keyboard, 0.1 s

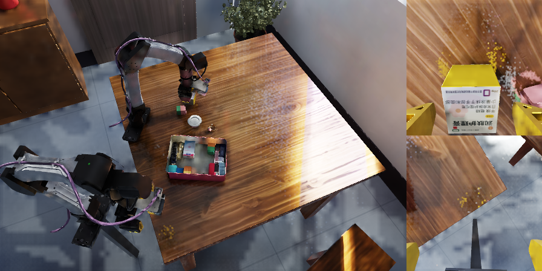R -181 822 267, 33 94 -6, -18 0 -98, 93. L -76 1036 909, 6 100 -1, -23 0 -97, 65. Camera 1084, -1 84 54, 100 1 0

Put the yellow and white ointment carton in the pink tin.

L> x2
